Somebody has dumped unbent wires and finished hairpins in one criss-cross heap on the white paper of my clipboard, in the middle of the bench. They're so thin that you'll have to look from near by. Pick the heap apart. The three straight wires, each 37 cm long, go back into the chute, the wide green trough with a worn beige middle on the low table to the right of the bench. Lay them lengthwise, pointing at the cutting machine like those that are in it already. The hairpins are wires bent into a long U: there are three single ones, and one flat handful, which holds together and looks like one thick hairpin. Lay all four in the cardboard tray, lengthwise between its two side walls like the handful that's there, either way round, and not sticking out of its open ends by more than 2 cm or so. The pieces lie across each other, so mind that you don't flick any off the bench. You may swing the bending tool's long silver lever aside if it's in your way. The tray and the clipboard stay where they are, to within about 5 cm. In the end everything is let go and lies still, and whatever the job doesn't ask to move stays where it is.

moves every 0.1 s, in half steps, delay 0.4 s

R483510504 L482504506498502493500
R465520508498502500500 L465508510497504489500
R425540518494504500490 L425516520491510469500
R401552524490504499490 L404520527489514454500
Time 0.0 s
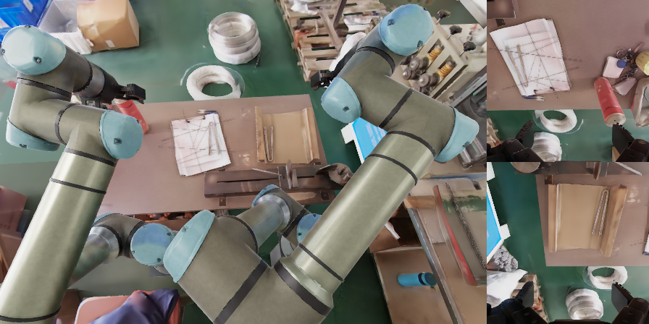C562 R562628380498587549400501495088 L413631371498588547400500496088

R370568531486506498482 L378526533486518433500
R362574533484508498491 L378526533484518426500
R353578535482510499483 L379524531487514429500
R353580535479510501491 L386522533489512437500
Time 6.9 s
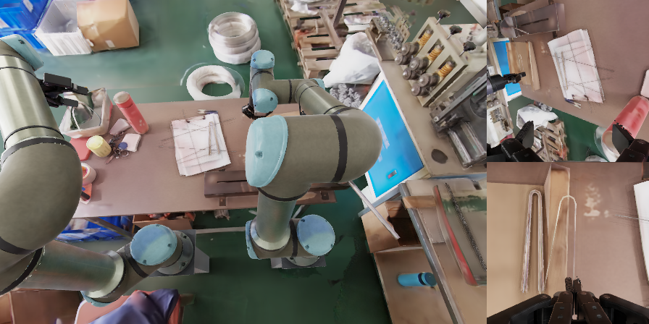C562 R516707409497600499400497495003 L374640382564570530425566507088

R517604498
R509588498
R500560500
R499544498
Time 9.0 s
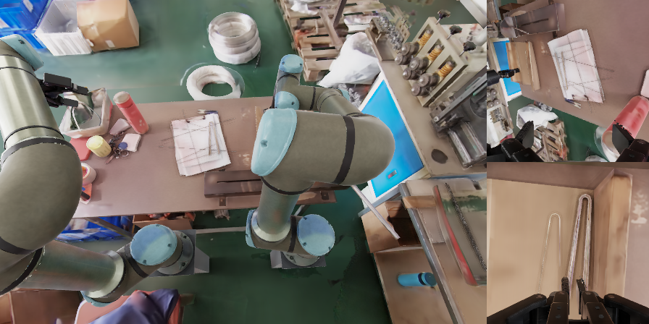C562 R530706406495600499400495495011 L374640382564570530425566507088

R351494445501590494500
R353494446501590494500
R351494445500590494500
R351496445500582494500
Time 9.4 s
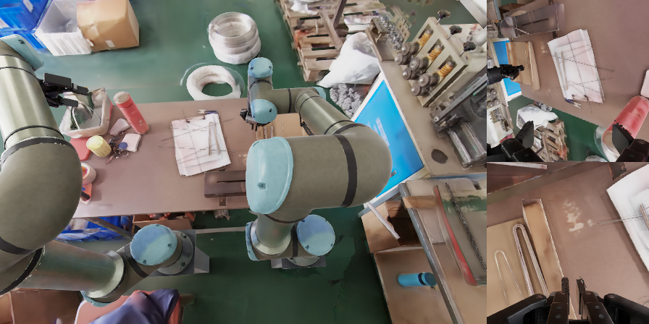C562 R507705398499600502406498534011 L374640382564570530425566507088

R351496445497578495500
R364520449499560496500
R378540454499548498500
R417574469499524498500
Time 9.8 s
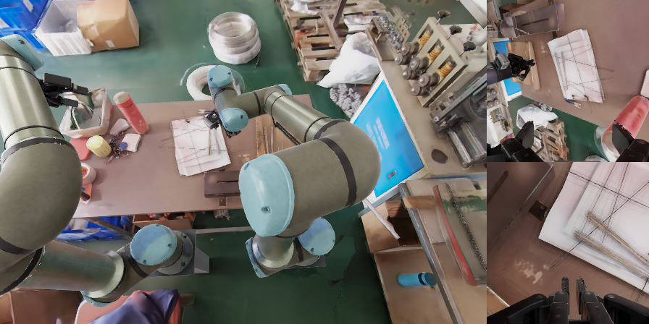C562 R477703387504600501444501583011 L374640382564570530425566507088

R445588482500510500500
R479580493
R489560493
R500528498
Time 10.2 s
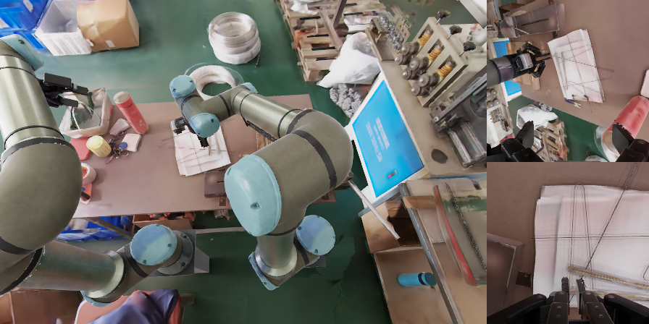C562 R457708379507600499471503596011 L374640382564570530425566507088

R500514498
hold
hold
hold
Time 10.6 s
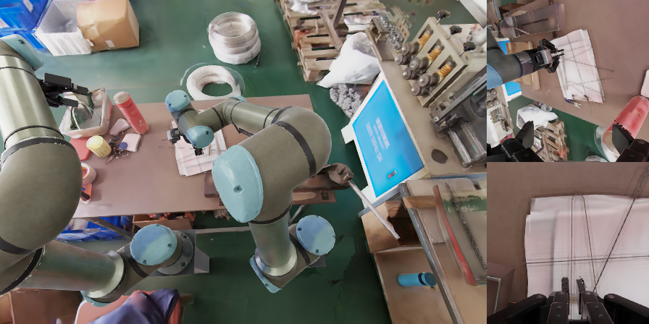C562 R452720378507600499473502596011 L374640382564570530425566507088

hold
R500516500
R500532502
R500538502
R500532500
R500522500
R500516500
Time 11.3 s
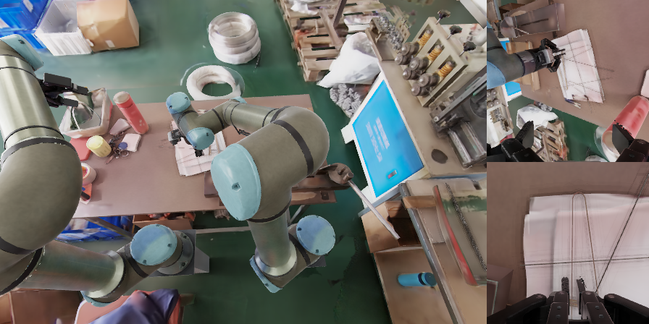C562 R452723378506600499473503596011 L374640382564570530425566507088

R500508500
R500504500
R502502500498500500489
R502502500500500500489
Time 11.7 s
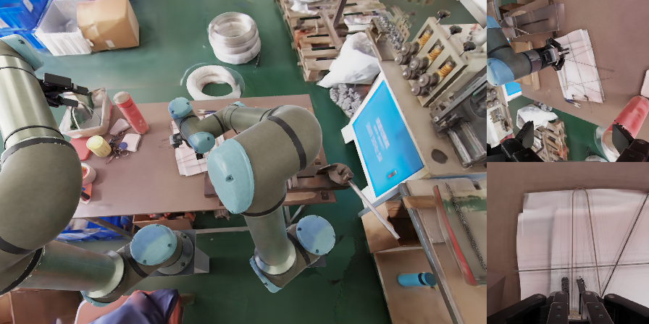C562 R452728378507600499473503596011 L374640382564570530425566507088

R502500500500500500490
hold
hold
hold
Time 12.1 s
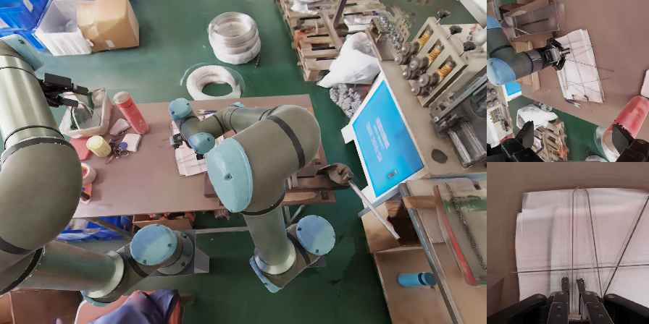C562 R452729378507600499473503596002 L374640382564570530425566507088

hold
hold
R500478502
R500458502
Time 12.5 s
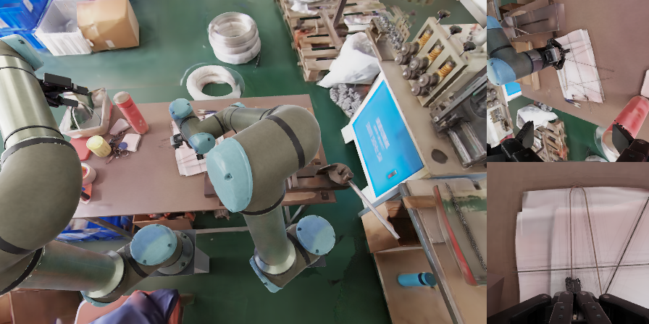C562 R452729378507600499473503596002 L374640382564570530425566507088

R519426507
R536412511
R547424516
R544450515
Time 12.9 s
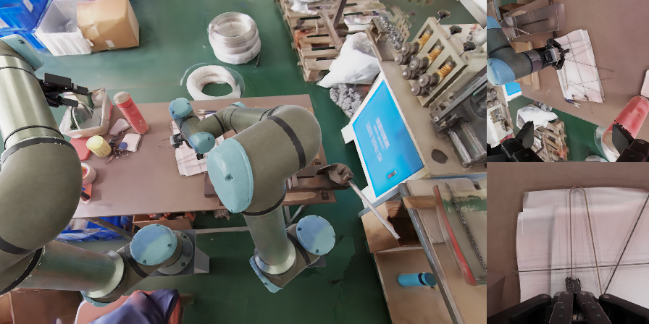C562 R452726378507600499473503596002 L374640382564570530425566507088

R527482509
R512494501
R500502498
hold
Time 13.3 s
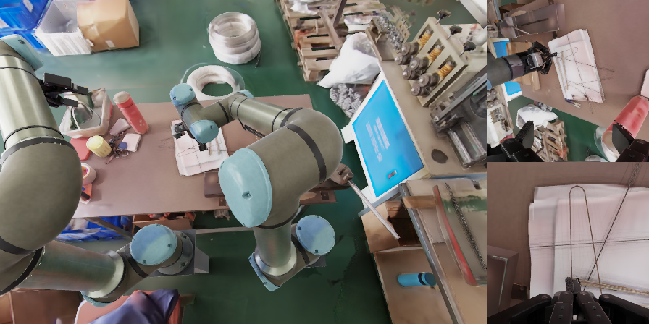C562 R459713380506600499473503596002 L374640382564570530425566507088

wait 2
R519498505500496500498
R536494511500492500498
R576486526500480502498
R600482536500472502498
R633480546501458504498
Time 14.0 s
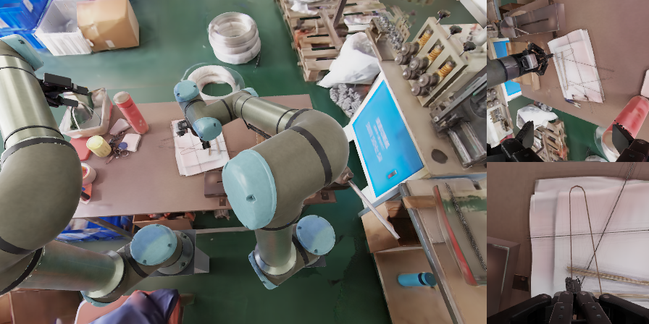C562 R461712381507600499473503596002 L374640382564570530425566507088

R644480549501450504498
R656484552500438506498
R654486552499434506498
R654492552499432506498
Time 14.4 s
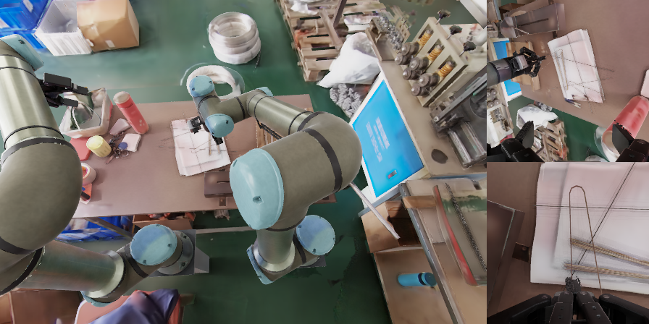C562 R477710386506600499458503591002 L374640382564570530425566507088

R654494552499432506498
R654498552497432505498
R654498552497434505498
R654498552497440505498
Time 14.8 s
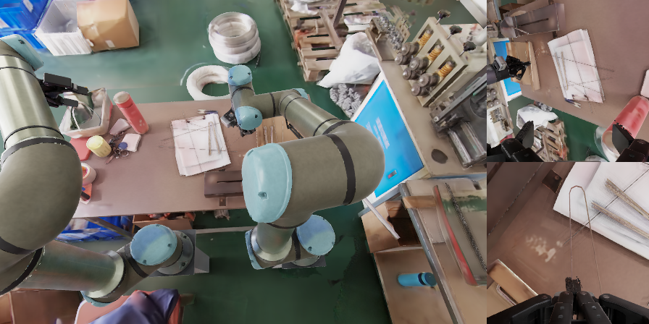C562 R505707396502600501426501567002 L374640382564570530425566507088

R654500552497444503498
R638516548497456503498
R623532542498466501498
R582572527498484501498
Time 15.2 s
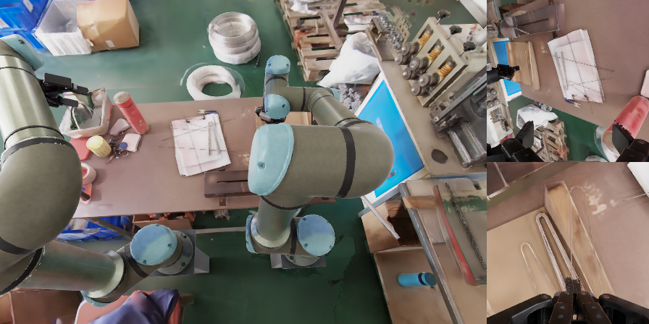C562 R529707403499600499407500536002 L374640382564570530425566507088

R549596517500494500498
R516604504
R508590502
R502562500
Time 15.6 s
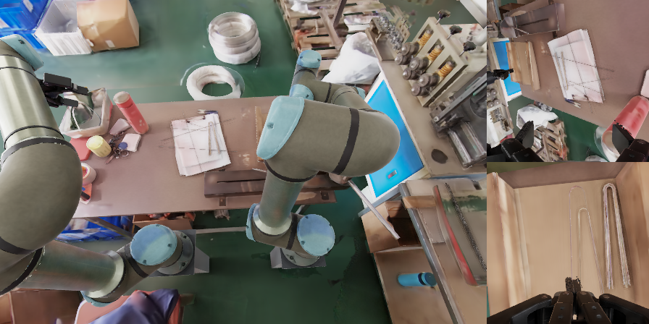C562 R555712412498600497400498509002 L374640382564570530425566507088

R500544500
R500518500500498500514
R500508500500498500509
R500500500500498500509
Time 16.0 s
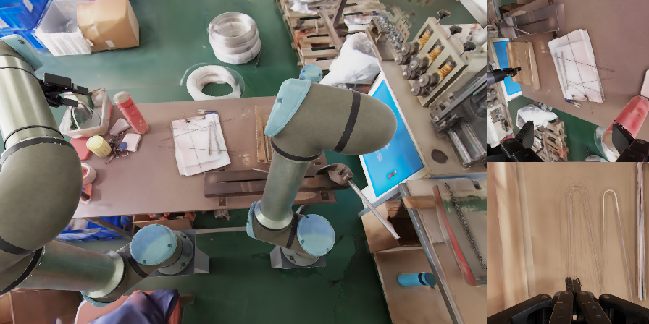C562 R557729413498600497400498509002 L374640382564570530425566507088

hold
hold
hold
R500482500
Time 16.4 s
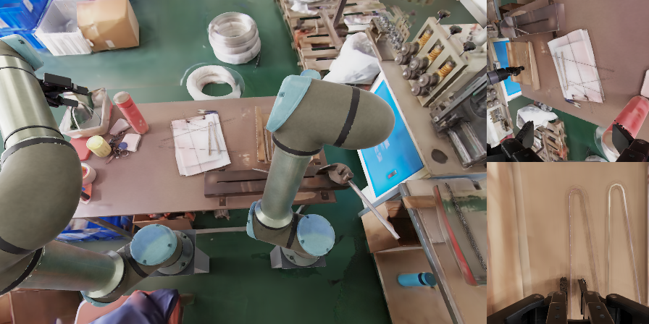C562 R557731413498600497400498509011 L374640382564570530425566507088

R500462500
R500420502
R500392502
R476382504
R454394503500496500500
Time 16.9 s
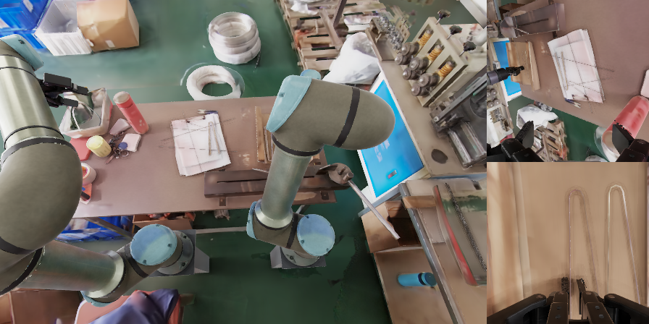C562 R557729412498600496400498508011 L374640382564570530425566507088

R406432505500482500500
R377460506502470500500
R348486507502456500500
R343492507504452501500
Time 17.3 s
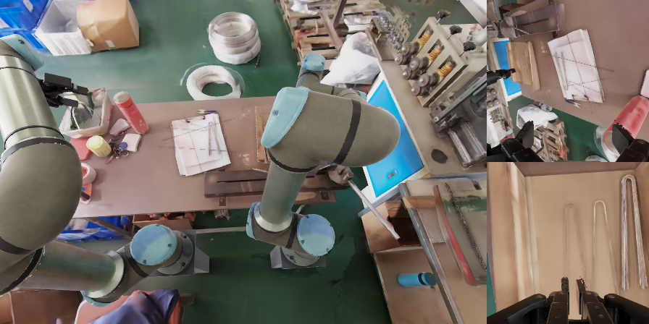C562 R554711413498600496400498508011 L374640382564570530425566507088

R339496506502444500500
R339498506504440501500
R339496506502434500500
R340498505504432501500
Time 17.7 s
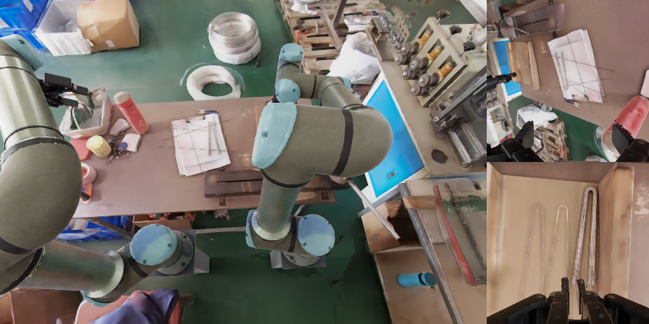C562 R533705413498600496401498489011 L374640382564570530425566507088

R339498506502430500500
R342498505501430502500
R341498507501432502500
R340498505501434502500
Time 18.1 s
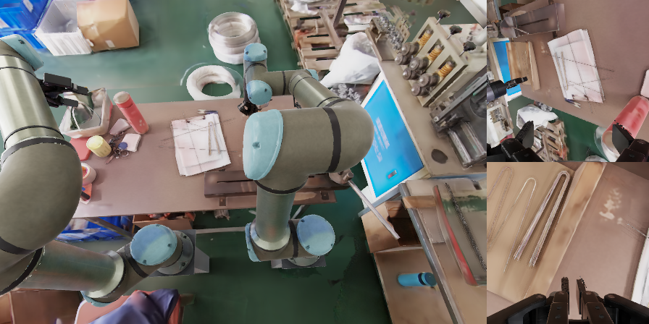C562 R500705414499600498415498447011 L374640382564570530425566507088

R337498506501436502500
R337498506501438502500
R340500505501444502500
R340500503500448502500
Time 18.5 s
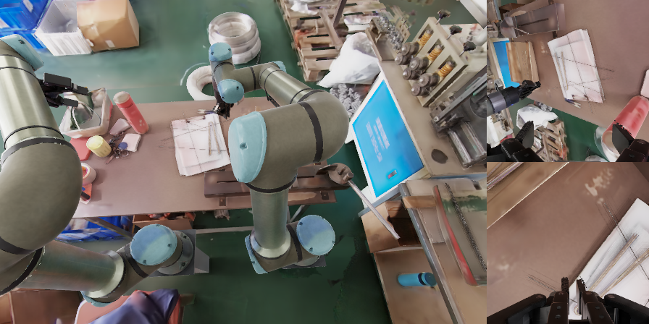C562 R472705415499600499445498417011 L374640382564570530425566507088

R354522504500460502500
R369544504500468502500
R411578502500484500500
R440592501500492500500
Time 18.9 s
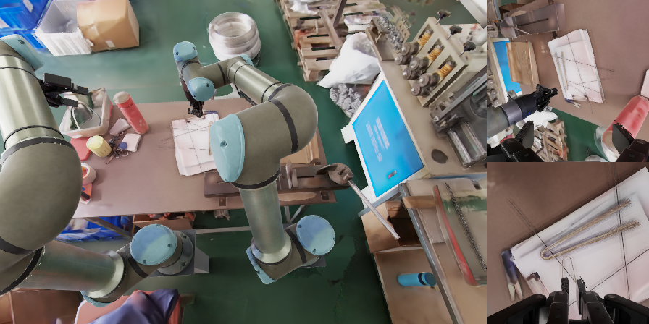C562 R443704416498600499478498402011 L374640382564570530425566507088

R477582502
R490560499
R500528500
R500514500
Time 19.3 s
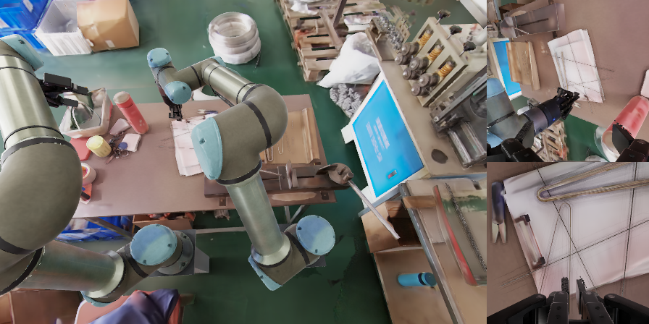C562 R424715417497600498492498400011 L374640382564570530425566507088

hold
hold
hold
hold
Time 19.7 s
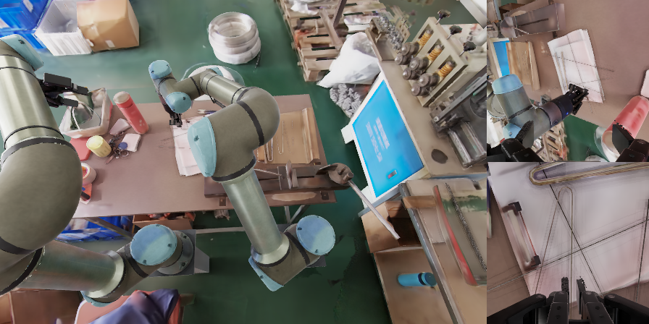C562 R423723417497600498492498400011 L374640382564570530425566507088

R502514500
R502528499
R502536499
R502532499
R502522500
R502516500
R502510500
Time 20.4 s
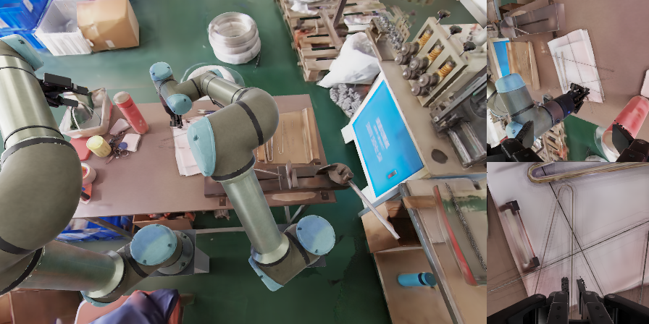C562 R423726417497600498492498400011 L374640382564570530425566507088

R502506500
R500504498500500500489
R500502500500500500489
R500502500500500500490
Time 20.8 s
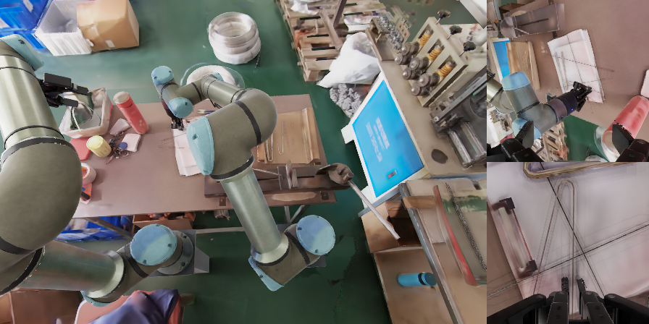C562 R423729417497600498492498400011 L374640382564570530425566507088

hold
hold
hold
hold
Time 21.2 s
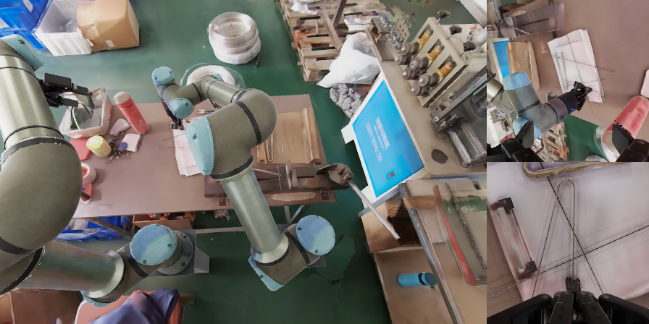C562 R423730417497600498492498400002 L374640382564570530425566507088

R500486500
R500474500
R504446499
R510426501
R529418499
R546426499
R546448499
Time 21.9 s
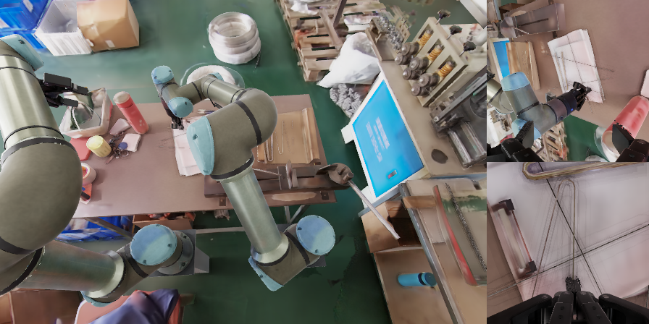C562 R424728416498600498492498400002 L374640382564570530425566507088

R533464498
R515484500
R506490500
hold
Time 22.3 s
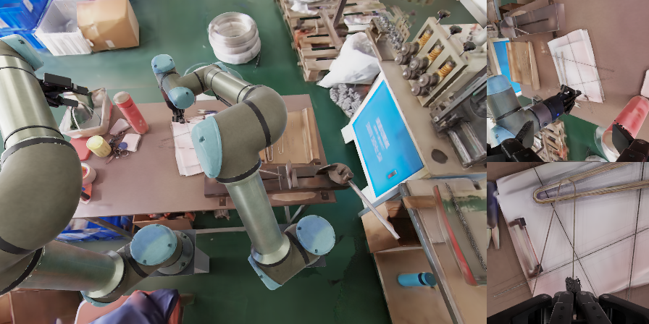C562 R429715416498600498492498400002 L374640382564570530425566507088

hold
hold
hold
hold
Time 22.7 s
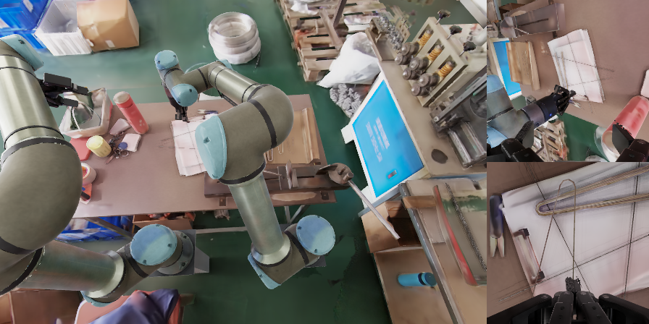C562 R432712416497600498492498400002 L374640382564570530425566507088

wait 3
R521496499500504500498
R542494498500508500498
R585488499500518500498
R612486498500526500498
R647482498500540500498
R658482497502548499498
R667486499502556499498
R666488497500560498498
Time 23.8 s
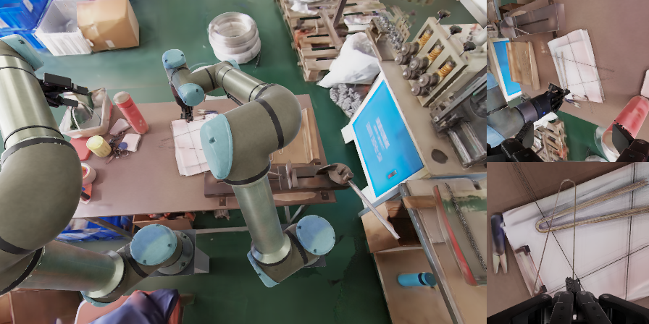C562 R445710416497600498483498401002 L374640382564570530425566507088

R668492497500564498498
R668494497500566498498
R668498497500566498498
R668500497500566498498
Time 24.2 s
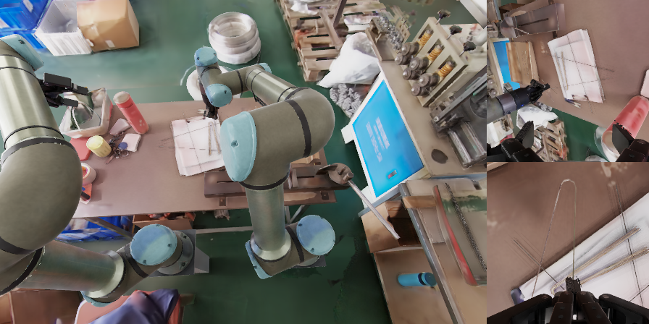C562 R474708415498600500452499412002 L374640382564570530425566507088

R668500497499564498498
R670500498499562498498
R668500497499556498498
R668502496500552498498
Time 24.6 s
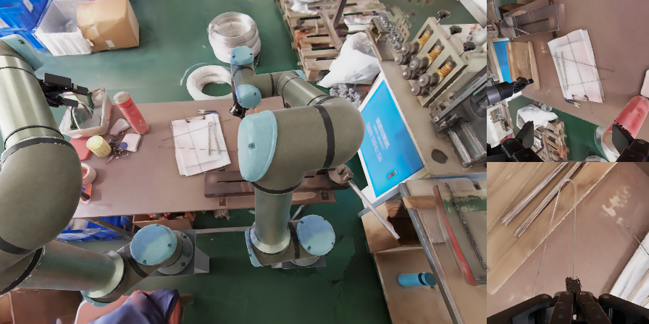C562 R500707415499600500424499435002 L374640382564570530425566507088

R656512496500544498498
R646524496500536500498
R600564497500520500498
R566596498500508500498
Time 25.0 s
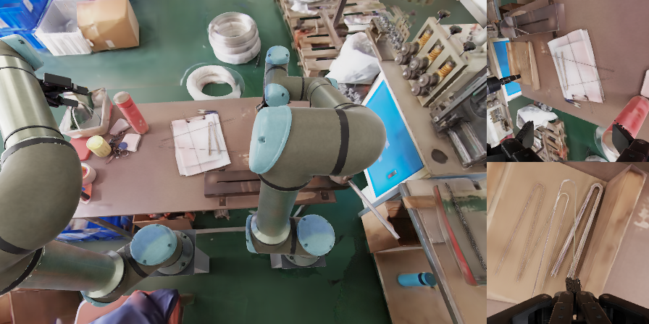C562 R534707414501600500404501471002 L374640382564570530425566507088

R523608500
R511596499
R499568498
R499550498
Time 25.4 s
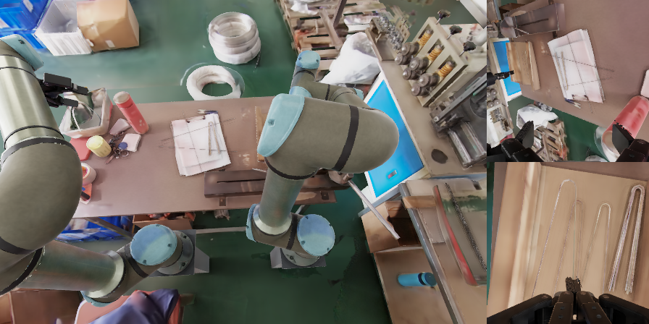C562 R555716414501600501401501486002 L374640382564570530425566507088

R500522500498500500514
R500512500498500500509
R500502500498500500509
hold
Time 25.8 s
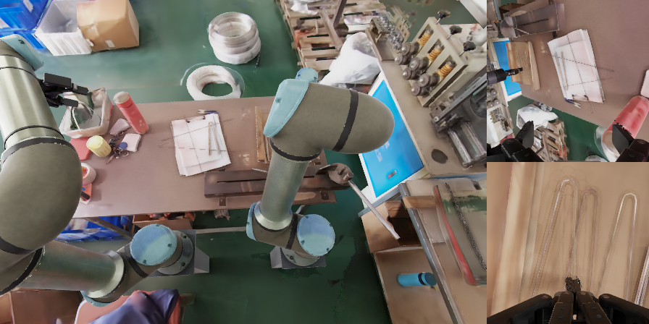C562 R556729414501600501401501486002 L374640382564570530425566507088

hold
hold
hold
hold
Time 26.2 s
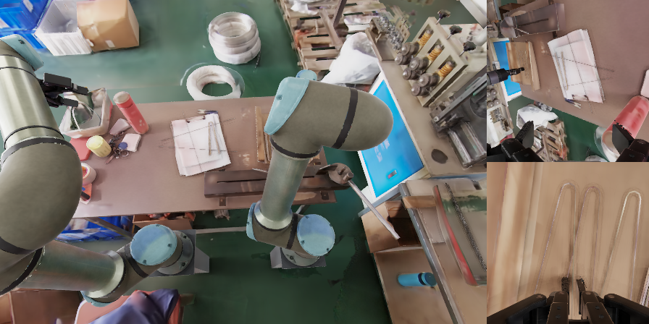C562 R556730414501600500401501486010 L374640382564570530425566507088

R500480500
R500460500
R498414500
R496388499
R468382496
R440400491
R389440482500502500509
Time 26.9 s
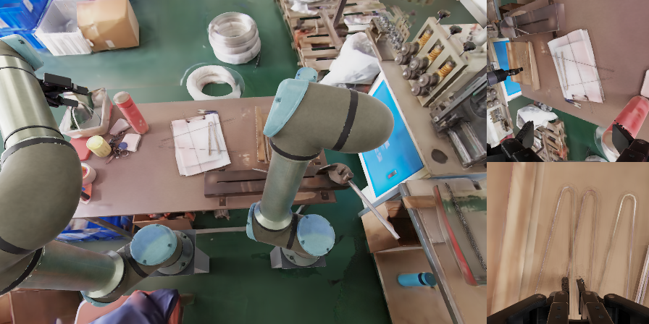C562 R556725414501600499401501486010 L374640382564570530425566507088

R361466477500502500509
R338490471500502500508
R338494471499502498500
R338496471
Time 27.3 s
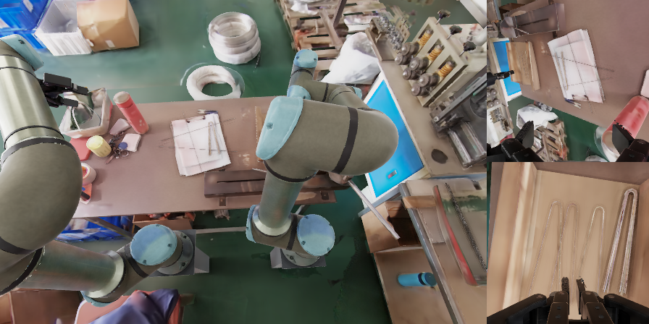C562 R549708413501600499401501486011 L374640382564570530425566507088

R338496473
R338496471498502500500
R336496471
R336496471498504500500
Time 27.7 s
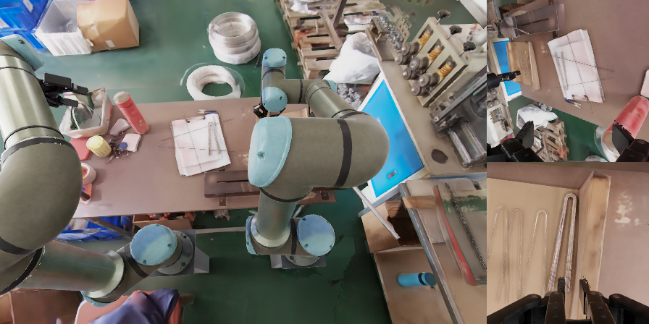C562 R517705407502600499401502488019 L374640382564570530425566507088

R336496471
R348516474498502500500
R359536476
R401574483
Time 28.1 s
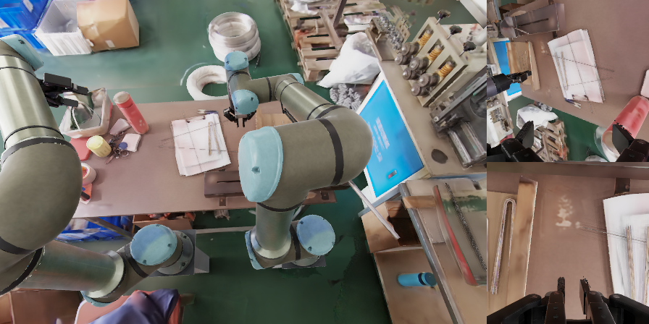C562 R488704402502600498401502489019 L374640382564570530425566507088

R433592489
R475586494
R489562495
R500530498
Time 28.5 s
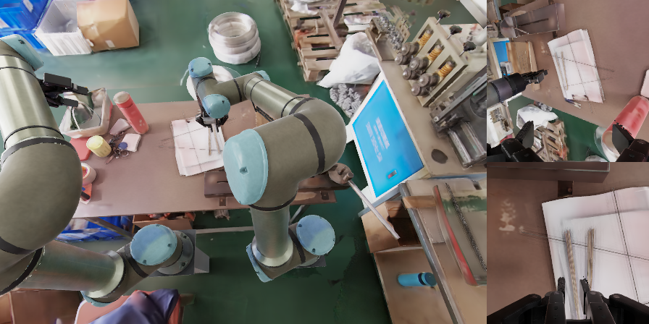C562 R465708398503600497401502490019 L374640382564570530425566507088

R500514500
hold
hold
hold
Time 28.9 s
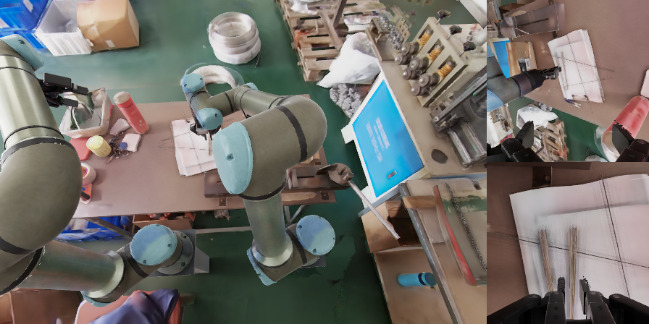C562 R459722397503600497401502490019 L374640382564570530425566507088

R499516498
R499532498
R499538498
R500532500
R500520500
R500516498
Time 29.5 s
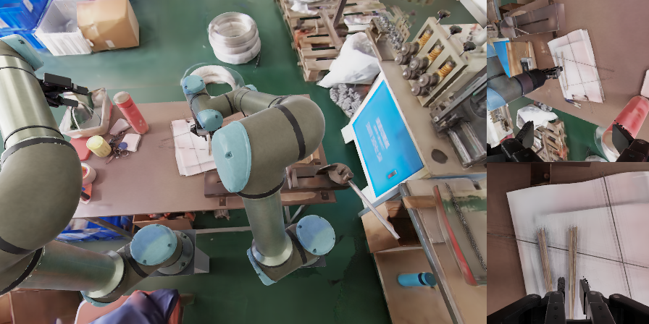C562 R459724397503600497401502490019 L374640382564570530425566507088

R500508498
R500506498
R500502500500500498481
R500502500500500498481
